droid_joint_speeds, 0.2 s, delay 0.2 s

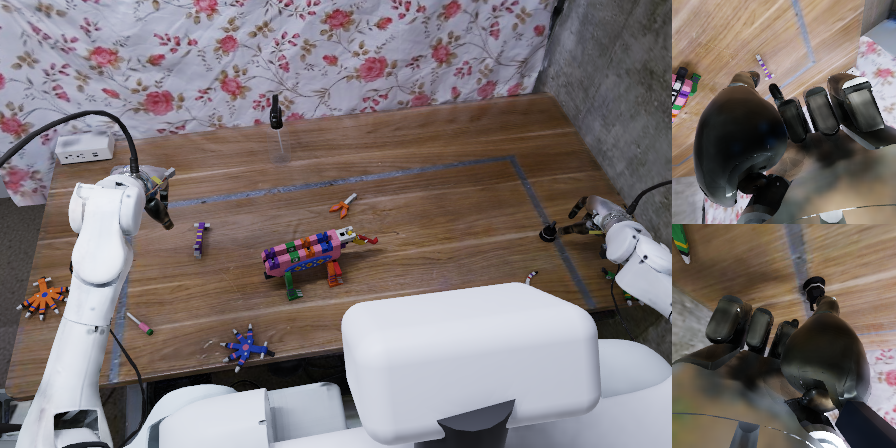R joints -84 -64 13 -105 1 -34 4, 517 -536 71, 39 32 -86, -64 77 0, 43, tips -2 -145 241, 0 -198 241, 9 -149 145, 31 -152 139, 49 -153 126. L joints 51 48 -9 -129 49 10 -74, 516 345 259, 0 0 -100, 96 28 -1, 19, tips -31 157 224, -30 184 221, -17 158 128, 3 162 122, 21 171 111. Camera -174 120 1060, 61 -9 -78, -15 -99 0

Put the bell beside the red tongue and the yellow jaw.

[0.13, 0.06, -0.17, 0.09, -0.04, 0.02, -0.06, 0.52, 0.000, 0.000, 0.000, 0.000, 0.000, 0.000, 0.000, 0.000, 0.000, 0.000, 0.000, 0.000, 0.000, 0.000, 0.000, 0.00, 0.00, 0.00, 0.00, 0.00, 0.00, 0.00, 0.77, 0.000, 0.000, 0.000, 0.000, 0.000, 0.000, 0.000, 0.000, 0.000, 0.000, 0.000, 0.000, 0.000, 0.000, 0.000]
